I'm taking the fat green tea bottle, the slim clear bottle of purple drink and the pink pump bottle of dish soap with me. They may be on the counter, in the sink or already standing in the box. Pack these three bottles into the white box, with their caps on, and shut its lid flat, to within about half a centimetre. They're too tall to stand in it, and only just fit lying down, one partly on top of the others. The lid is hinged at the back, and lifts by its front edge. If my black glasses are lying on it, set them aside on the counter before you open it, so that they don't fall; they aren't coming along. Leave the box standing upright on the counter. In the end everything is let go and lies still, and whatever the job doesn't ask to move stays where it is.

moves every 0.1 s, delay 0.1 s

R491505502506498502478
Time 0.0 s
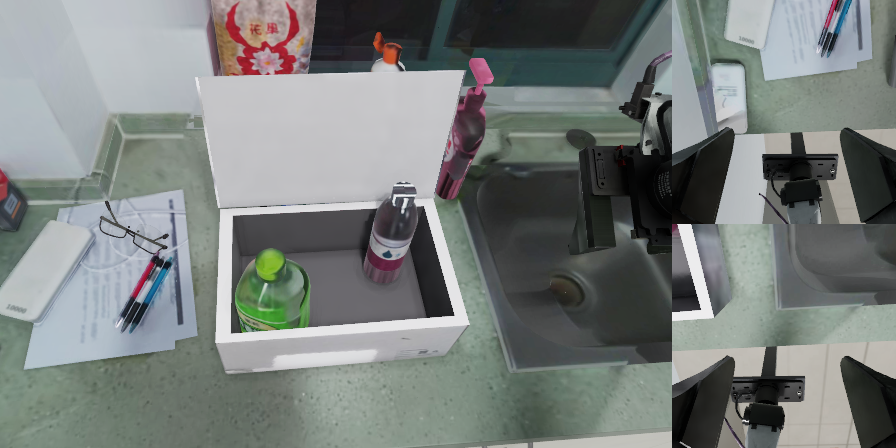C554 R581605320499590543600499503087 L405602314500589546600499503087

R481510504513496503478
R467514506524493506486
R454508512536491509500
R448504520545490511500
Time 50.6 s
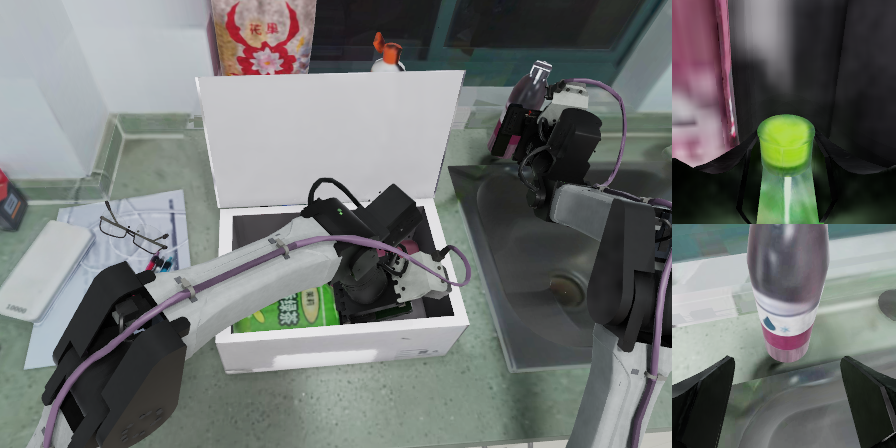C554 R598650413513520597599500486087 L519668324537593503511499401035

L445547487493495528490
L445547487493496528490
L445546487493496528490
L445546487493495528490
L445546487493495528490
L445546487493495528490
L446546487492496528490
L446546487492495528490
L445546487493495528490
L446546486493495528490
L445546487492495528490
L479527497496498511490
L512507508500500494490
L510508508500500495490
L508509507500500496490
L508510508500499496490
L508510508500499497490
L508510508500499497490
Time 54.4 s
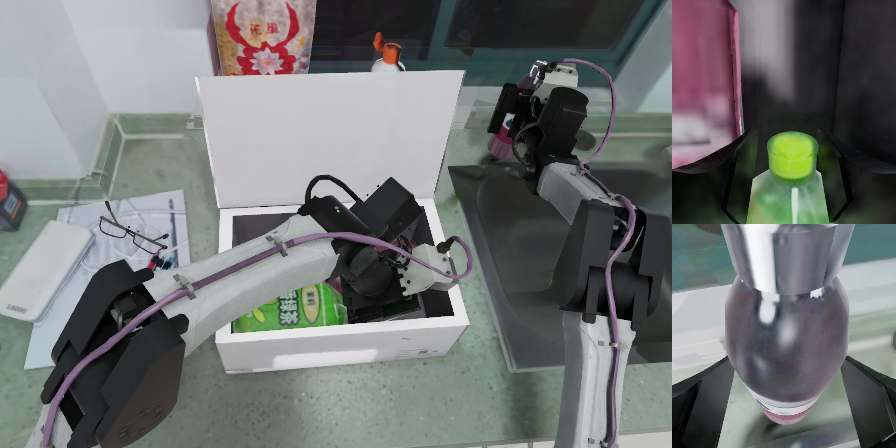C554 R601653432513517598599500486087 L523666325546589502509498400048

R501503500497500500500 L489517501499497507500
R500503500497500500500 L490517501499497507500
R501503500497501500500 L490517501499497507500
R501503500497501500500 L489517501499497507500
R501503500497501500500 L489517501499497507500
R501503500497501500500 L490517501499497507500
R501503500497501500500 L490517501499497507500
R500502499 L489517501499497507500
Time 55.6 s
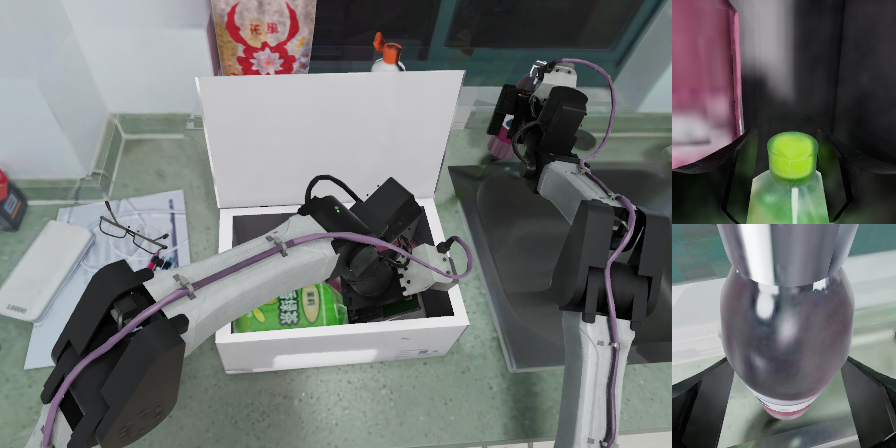C554 R601654432513520597599500486087 L523666325546589502509498400048

L489517501499497507500
L490517501499498507500
R500498501 L490517501499497507500
R500498501500500500460 L487503501499498507500
R500498501500500500460 L485490501499498508500
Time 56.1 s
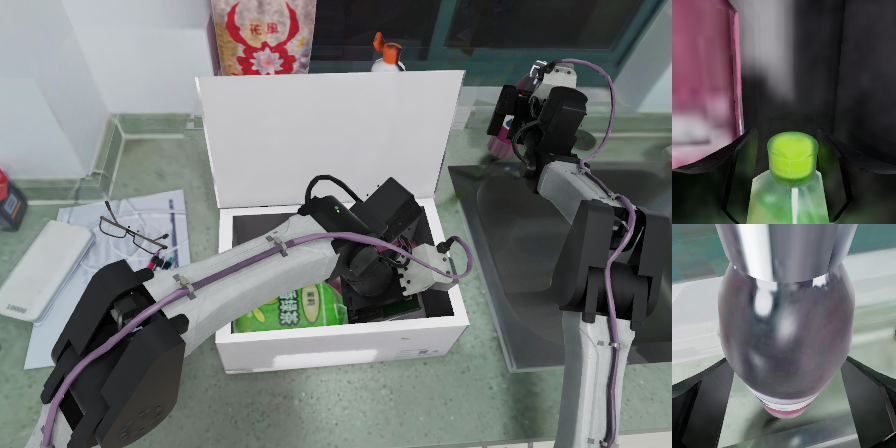C554 R601654432514520597599500486079 L523666325546589502509498400048

R500498500500500500460 L483474501499498508500
R500499500501500500460 L479465501499498509500
R500499500501500500460 L474463499498498510500
R500499500501500500460 L468468492495498514500
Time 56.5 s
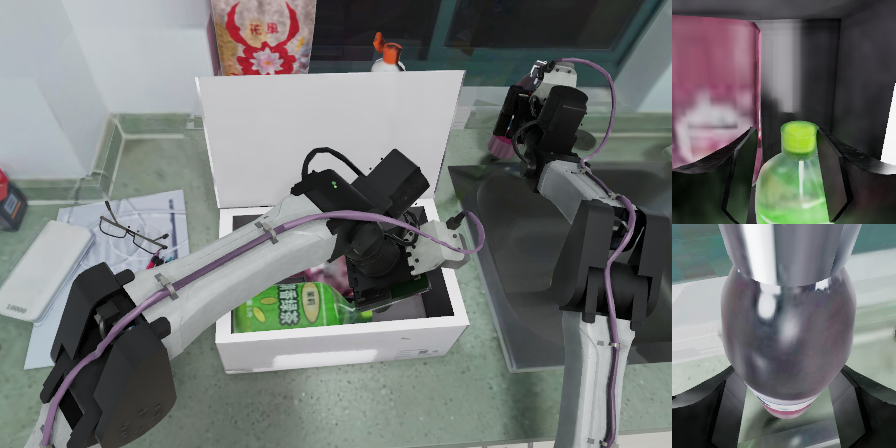C554 R601654432513520597599500486062 L525652328551586506509501400048

L458474488494497513500
L450481486494496511500
L428494486496492504500
L415487490501489492500
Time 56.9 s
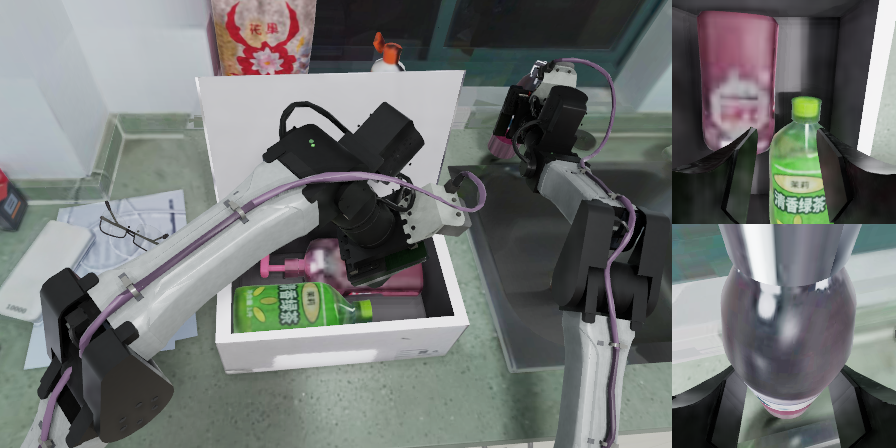C554 R601654432513520597599500486062 L518640329550586507512501401048

L416473501509487480500
L432460521517487471500
L445462531518489470500
L448469532515491473500
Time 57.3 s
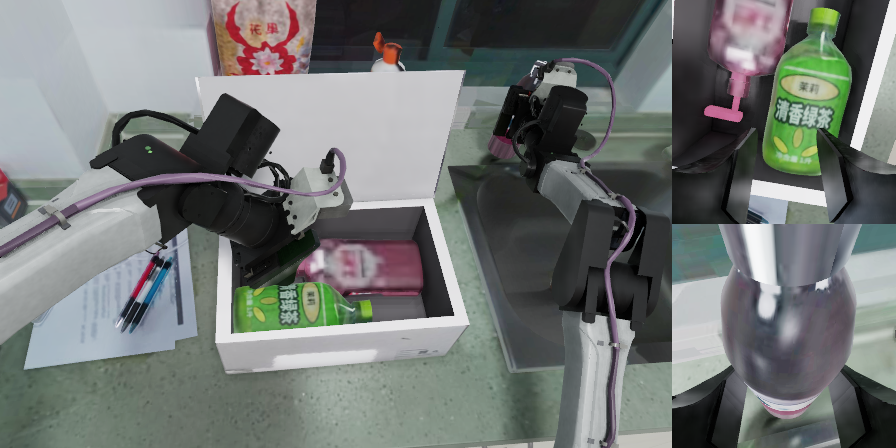C554 R601654432513520597599500486062 L485631331564573523532502405048

L450472533512493476500
L451469533511494477500
L453469536511495478500
L455471537510495479500
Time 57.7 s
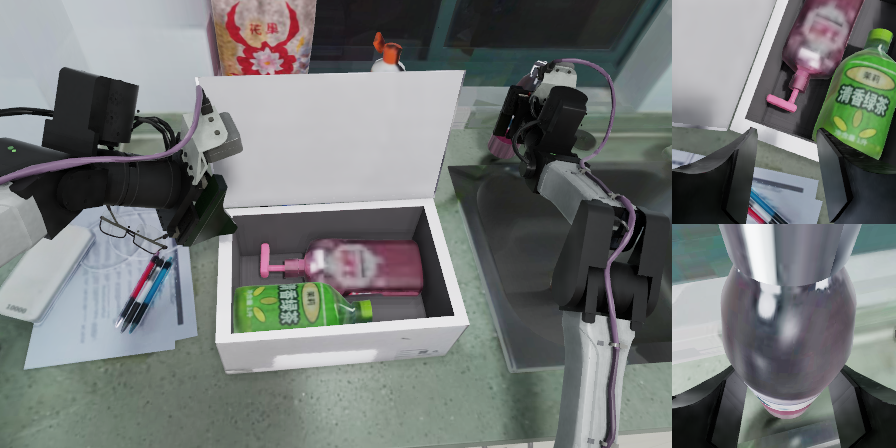C554 R601654432514520597599500486062 L465622345576552540545504411048

L459476542508495480500
L463483548505496481500
L469492555502496482500
L471493558502496483500
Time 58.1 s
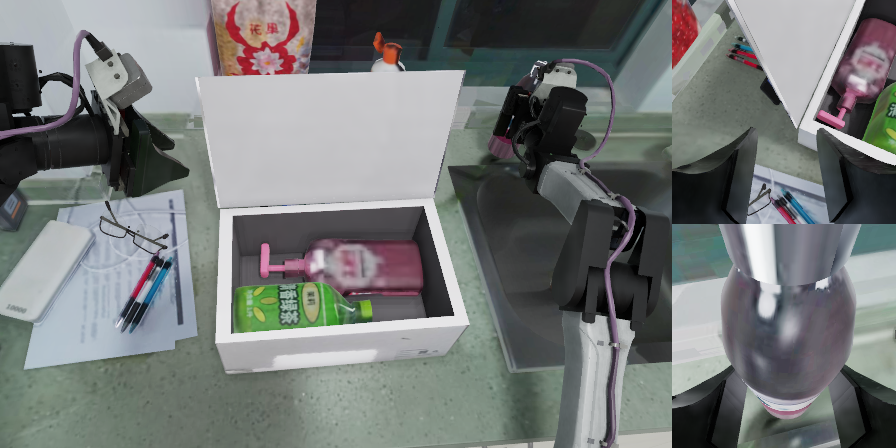C554 R601654432514520597599500486062 L450614362580532551553504415048

L480494548501497486500
L485494538501498489500
L494496522499499493500
L499501511498499495500
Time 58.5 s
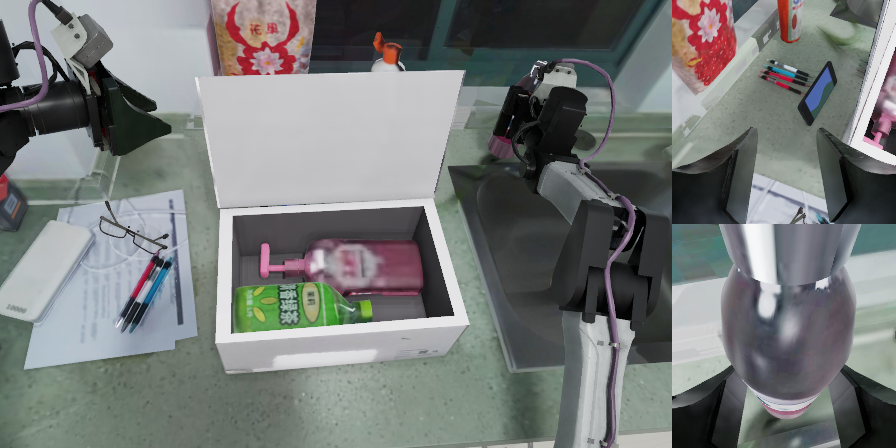C554 R601654432514520597599500486062 L444612375581521554555502417048

L501505504496499497500
L501509503495499498500
L500511502494498498500
L500511503494498499500
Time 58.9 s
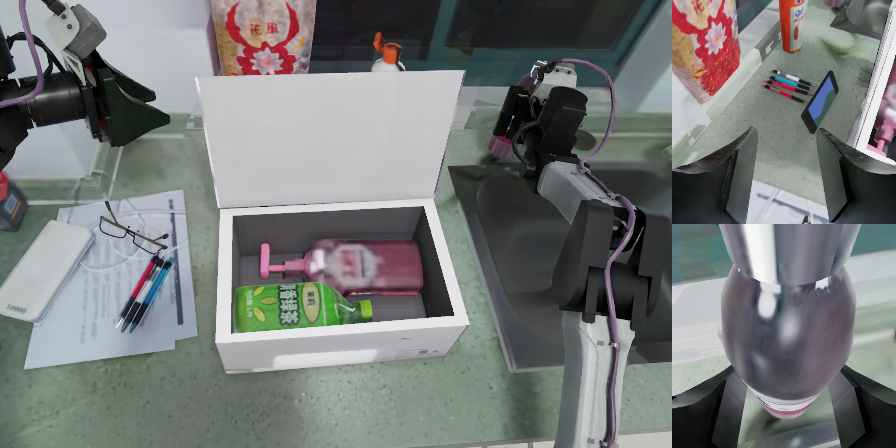C554 R601654432514520597599500486062 L444610376582518554554503416048

L500512503495498499500
L500512503494498499500
L500512503494498499500
L500512503494498499500
L500512503494498499500
L500512503494498499500
L500512503494498499500
R500462502506500499490 L500512503494498499500
R500425503514500498490 L500512503495498499500
R498383492518498494490 L500510502495498499500
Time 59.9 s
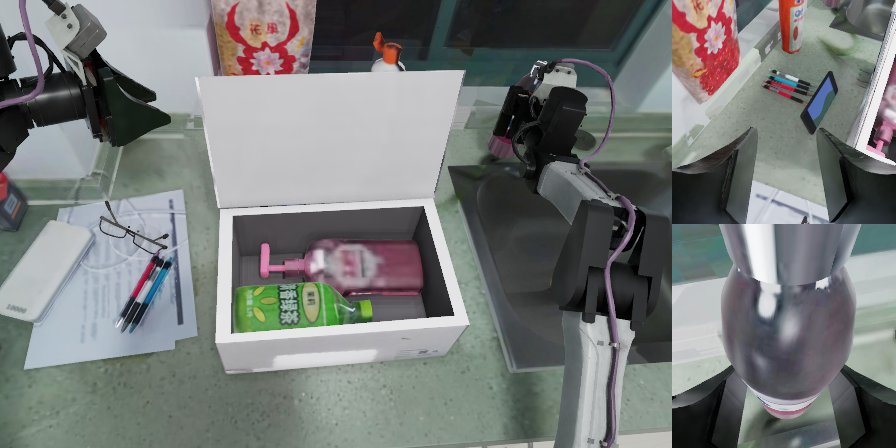C554 R601654432514520597599500486062 L444610376582518554554501416048

R495341481523496490490 L500507501497498500500
R490339461518491482490 L500505501498498500500
R487349446513486475490 L500506501
R482384434504482469490 L500505501
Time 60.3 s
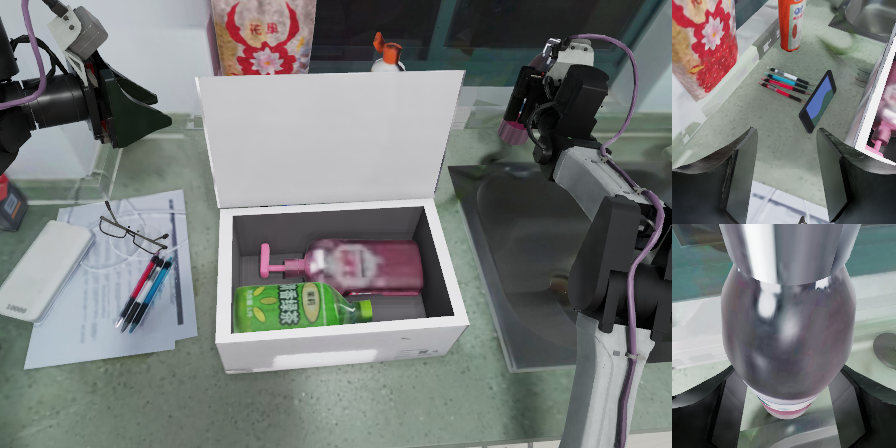C554 R599630423511516598599493490062 L444611376582518554555499416048

R481422431496481467490 L500505501
R480454430489480466490 L499505501
R481470428485480466490 L499505501
R479472427484479465490 L499505501
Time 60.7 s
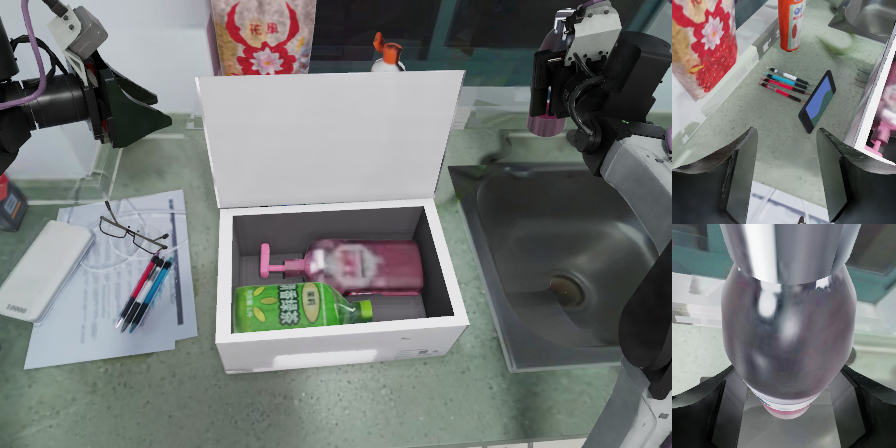C554 R593616402499528596594468510062 L444611376582518554555499416048

R477466425485478465490 L500505501
R468464426486476465490 L500505501
R460469428485475466490 L499505501
R453481433483475466490 L499505501
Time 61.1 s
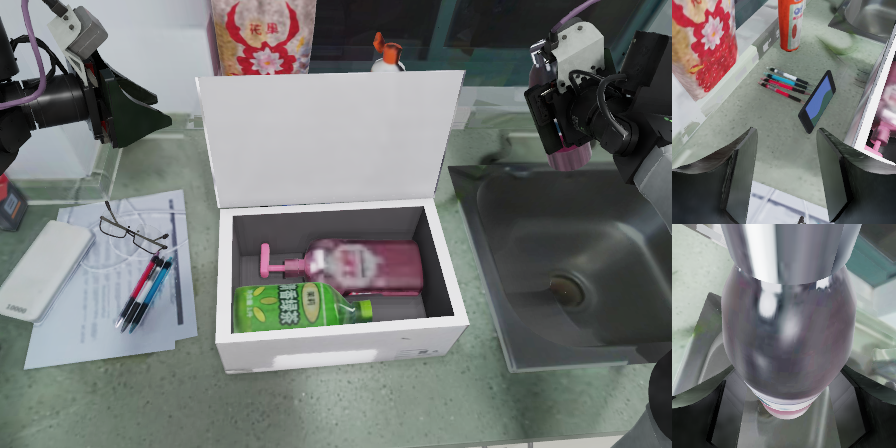C554 R584611380491549587577448537062 L444611376582518554555499416048

R452493437481477466490 L499505501
R453501444480478465490 L499505501
R455501449480480465490 L500505501
R455498452481480465490 L500505501
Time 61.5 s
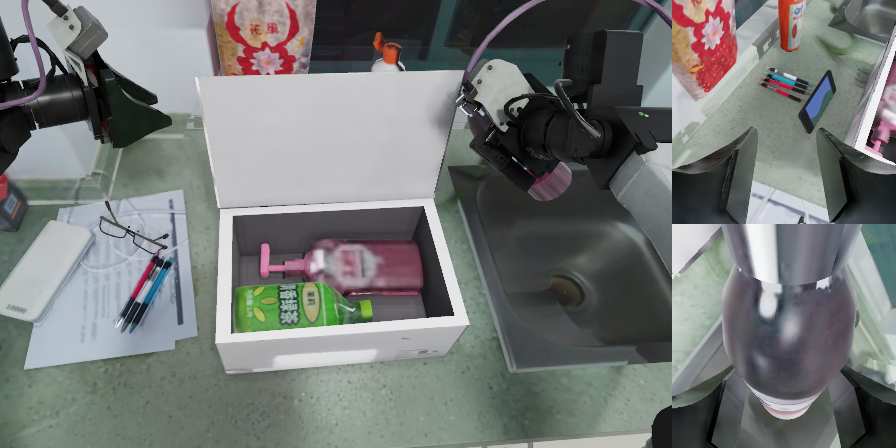C554 R566617365487570571552444565062 L444611376582518554555499416048

R456499457481480465490 L500505500
R456509460478480464490 L500505500
R458519459475480463490 L500505500
R455519464479483467490 L501505500
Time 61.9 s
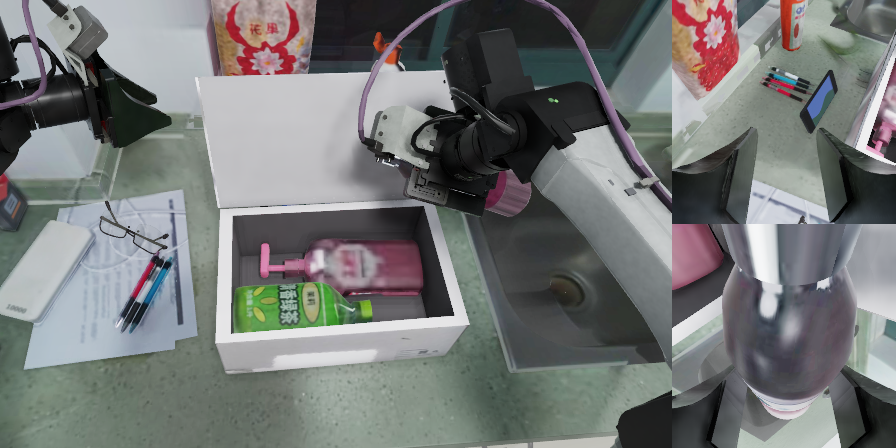C554 R544620354495585552517449585062 L443611377582518554556499417048

R453513470485486471490 L501505499
R453506483494492480490 L500505499
R454503494500497486490 L500505500
R467502499502501490490 L501505499
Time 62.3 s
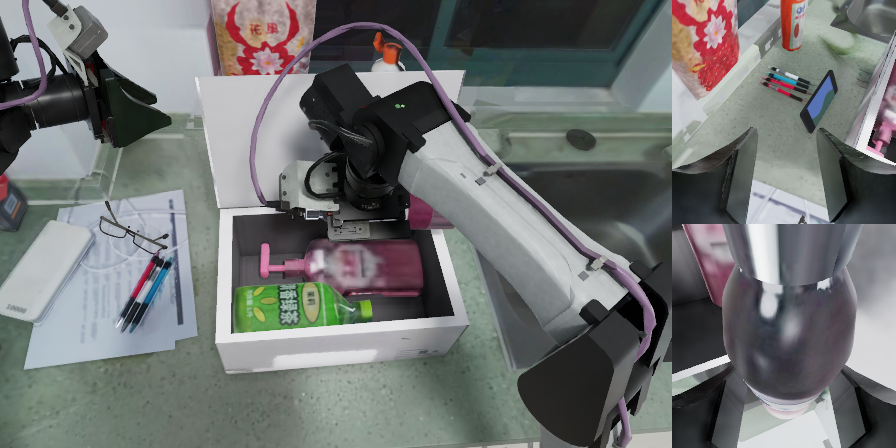C554 R521629348505592539491462592062 L443611377582518554556499417048

R478500500502503492490 L501505499
R497496498501504493490 L501505499
R509491496501503492490 L500505499
R516488496501502492490 L500505499
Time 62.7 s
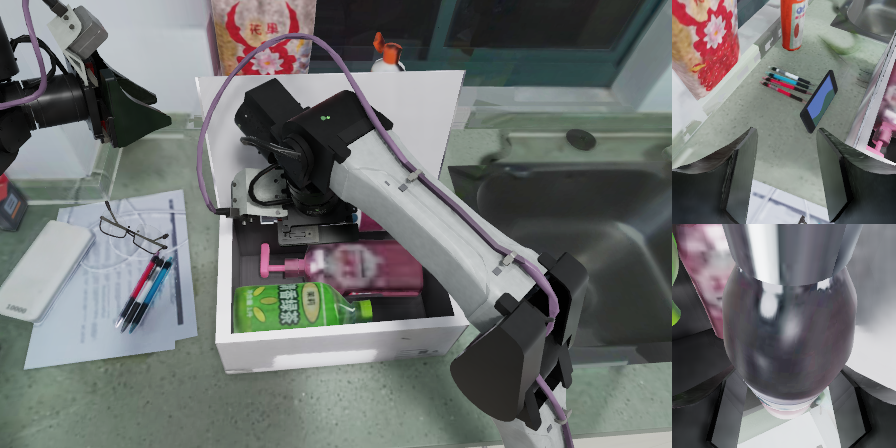C554 R508633349506592540491461592062 L443612377582519555556499417048

R516486497501502493490 L500504500
R514487497501501494490 L501503500
R514487497501501494490 L501503500
R513488497501501493490 L501503500
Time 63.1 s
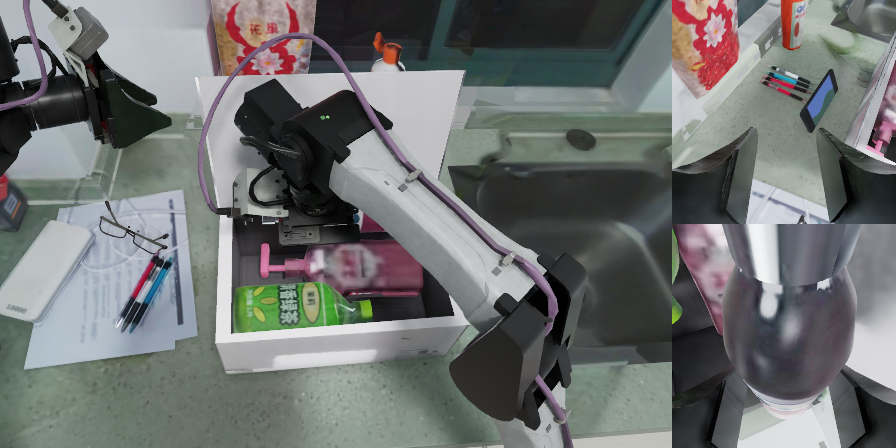C554 R509633349507591540491461592062 L443612377582519555556499417048

R513488497501501493490 L500503499
R513488497501500493490 L500503499
R513489497501500493490 L500503499
R513490497500500493490 L500502500
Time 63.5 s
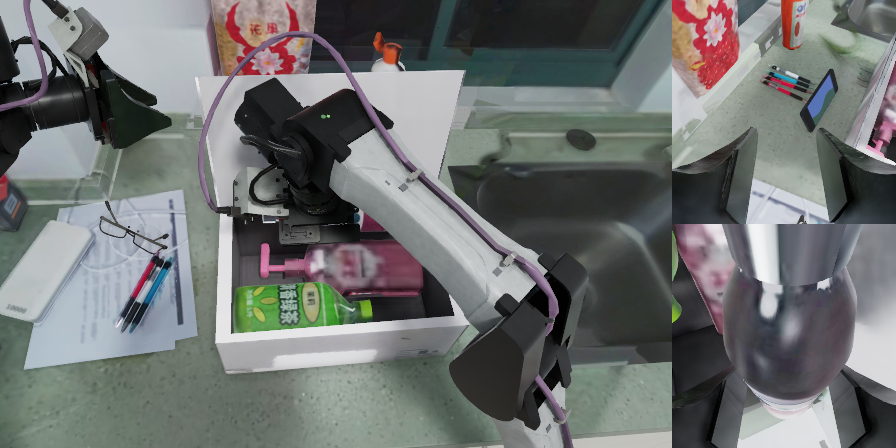C554 R509632349508591540492460591062 L443612377581519555556498417048

R513490497500500493490
R513490497500500494490
R512490497500500494490
R512490498501500494490
R512490498501500494490
R512490498501500494490
R513490497500500493490
R513490497500500493490
R512490497500500494490
R510493498500500495490
R510494498500500495490
